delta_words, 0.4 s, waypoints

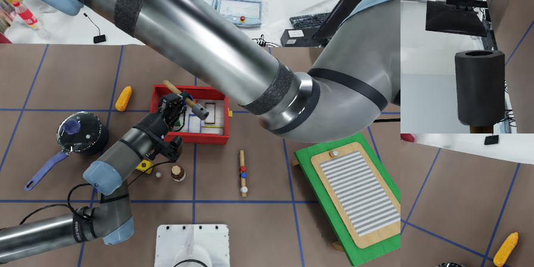R -266 233 410, -40 89 20, 88 32 36, 17. L -43 490 301, 55 21 81, -9 98 -19, 23. Camera 788, 1 93 36, 100 -1 0

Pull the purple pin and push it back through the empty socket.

R right 136 down 105 near 55 tipnear 4 ccw 27 tipright 15 close 17 L right 0 close 23
